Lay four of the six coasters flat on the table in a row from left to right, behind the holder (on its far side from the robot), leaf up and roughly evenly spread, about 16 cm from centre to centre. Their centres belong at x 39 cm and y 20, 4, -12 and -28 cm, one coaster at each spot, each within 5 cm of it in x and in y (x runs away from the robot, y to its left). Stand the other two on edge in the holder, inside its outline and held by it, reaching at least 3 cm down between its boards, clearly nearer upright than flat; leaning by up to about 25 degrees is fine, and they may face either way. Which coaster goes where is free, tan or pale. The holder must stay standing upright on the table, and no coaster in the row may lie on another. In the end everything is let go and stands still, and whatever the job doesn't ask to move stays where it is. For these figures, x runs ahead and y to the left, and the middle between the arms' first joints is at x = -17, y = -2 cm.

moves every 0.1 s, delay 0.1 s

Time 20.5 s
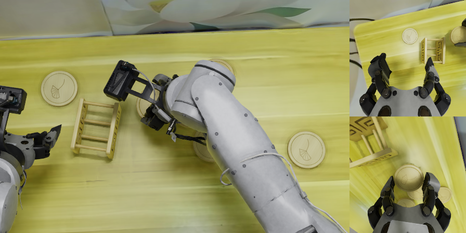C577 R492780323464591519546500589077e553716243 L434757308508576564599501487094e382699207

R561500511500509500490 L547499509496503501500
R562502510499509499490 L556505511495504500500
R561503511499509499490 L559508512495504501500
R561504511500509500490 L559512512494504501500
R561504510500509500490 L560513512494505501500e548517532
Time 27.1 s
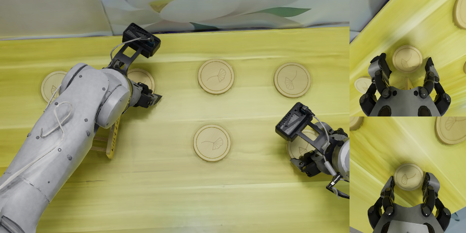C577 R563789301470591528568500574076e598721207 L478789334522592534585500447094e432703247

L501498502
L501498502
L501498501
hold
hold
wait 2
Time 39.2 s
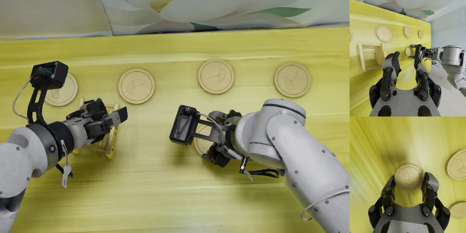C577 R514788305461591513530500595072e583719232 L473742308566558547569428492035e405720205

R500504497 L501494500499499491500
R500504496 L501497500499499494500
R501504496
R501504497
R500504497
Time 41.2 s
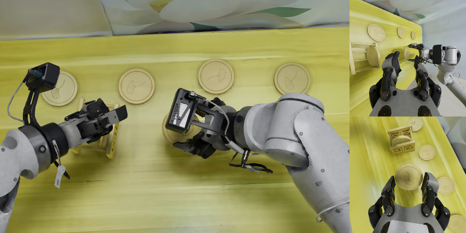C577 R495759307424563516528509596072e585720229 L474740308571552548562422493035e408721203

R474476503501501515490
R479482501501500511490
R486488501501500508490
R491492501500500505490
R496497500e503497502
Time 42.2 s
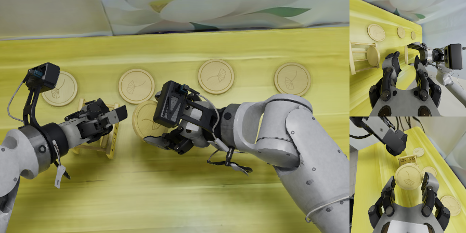C577 R486751307414547517526513596072e582721229 L474740308571552548562422493035e408721203

R500497502
R500498501
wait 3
L507507499
L513514498
L518518497
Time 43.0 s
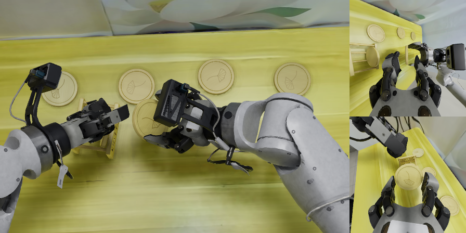C577 R485750307414547517526513596072e582721230 L476742308571551548561421493035e409722203

L519517499
L516512499
L511508500
L505504501499500500464
L501501500499500500464
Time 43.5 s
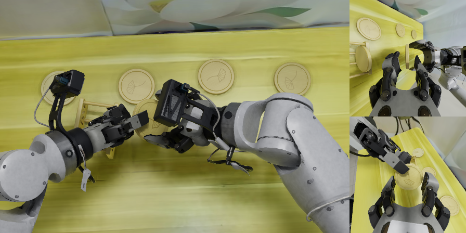C577 R485750307414547517526513596072e582721230 L483748308571552548561421494021e413724203

L500499501500500501479
L500499500501500501491
L500499500501500500491
L500499500500500500491
hold
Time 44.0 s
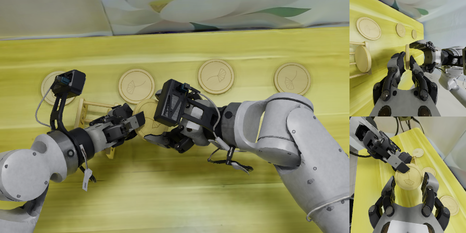C577 R486750307414547517526513596072e582721230 L483748308571552548562421494010e413724203

hold
hold
hold
R500500500500500500523
R500500500500500500523
R504494500500500500517 L494498501501501504491
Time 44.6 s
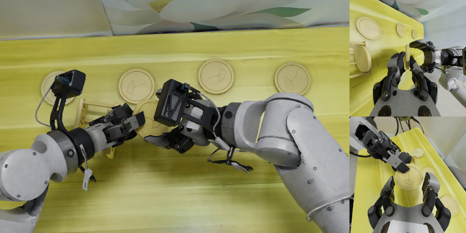C577 R485750307413547517526513596091e583721229 L483748308571552548562421494010e412723204

R508489499 L488497502501501507491
R523488501499508498500 L476495504502501514491
R535490502498515495500 L467494504503502520491
R551497500497521493500 L458495506504503524491
R562501500496526491500 L453499506504503527491
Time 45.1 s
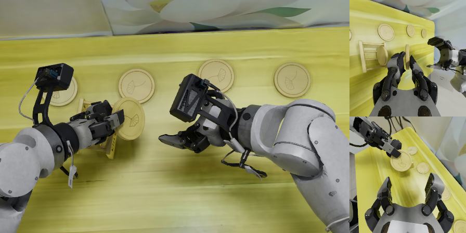C577 R499745309421552533546513588093e591720223 L469747309555569547581442490010e404718207

R568505500495527490500 L458510506504502526491
R566506500495527491500 L466518505504503524491
R566508501495527491500 L480523501502503519491
R565510500495527491500 L489522501502501514491e502500504
R560510500495525491500 L496516499501501509491e505503502
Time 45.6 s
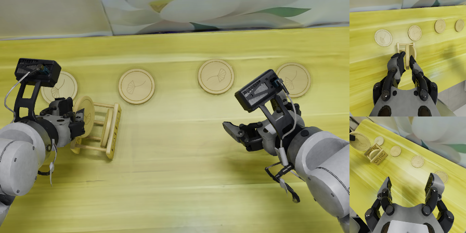C577 R534748313457567561586508551093e602718209 L453754311526582550597479485010e396712212

R553511499495522492500 L500511498500501505491
R541509500497517494500 L500507499
R532509500497513496500 L500503500
R520509499498509497500
R512508499499506498500
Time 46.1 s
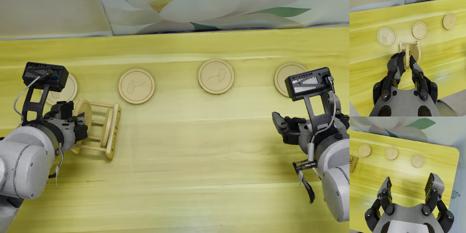C577 R555751314484573566597500523093e605716205 L453757310523584550597483484010e397713212

R504506498
R500504498
R499503498
R499502498
R499502498
R499502499
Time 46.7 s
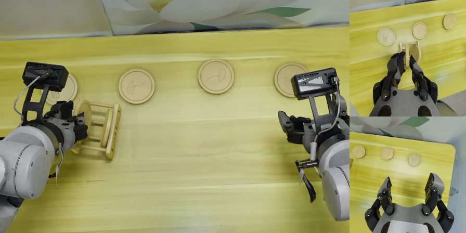C577 R556753313486574566598500521093e604716205 L453757311523584550597483484010e397713212

hold
hold
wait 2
L500505501499500500491
L500509501498500501491
L499514500496500501491
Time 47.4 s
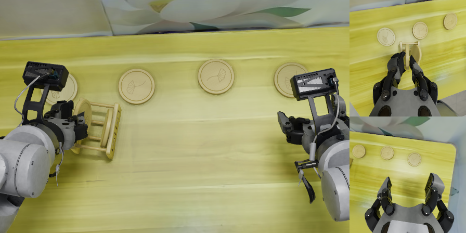C577 R556753313486574566598500521093e604717205 L453759311522584549597483484010e398713213

L499517500496501500491
L499519501496501500491
L499519500495500501491
L500514500496500501491
L500511500
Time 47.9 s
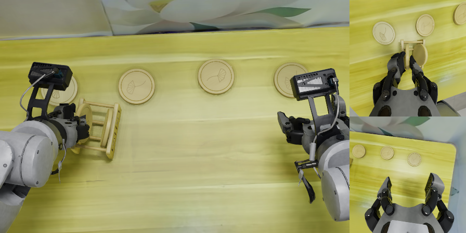C577 R556753313486574566598500521093e604717205 L452768311522588543597483485010e400714215

L500508500498500500491
L500506500
L500502500
hold
hold
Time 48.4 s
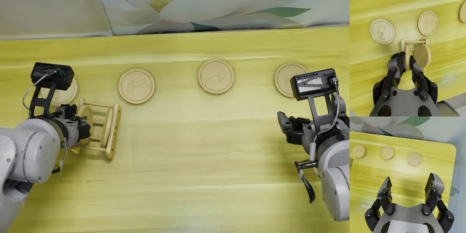C577 R556753313486574566598500521093e604717205 L452770311521589541598483485010e401714216

hold
L501501499500501500519
L501501499500501500519
L498495500501500500518
L496488501502499499507
L496480501504499499507
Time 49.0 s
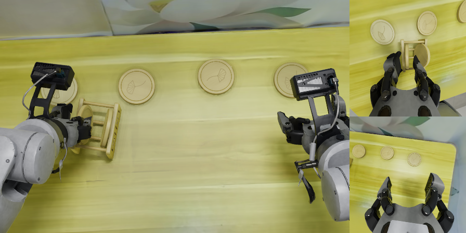C577 R556753313486574566598500521093e604717205 L452768312522588543597483485031e399713215

L497476500506499499505
L488475498508499502540
L478476496510499505540
L468481494511498507540
L462487491511498508527
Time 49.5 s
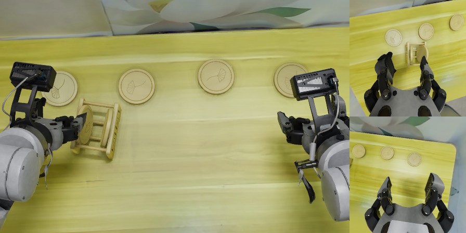C577 R556753313486574566598500521093e604717205 L444755311516581557598491485079e393711208

L466494491509498506515
L473497493507499505505e489494476
L483499495504499503500
L490500496503499502500
L495500498
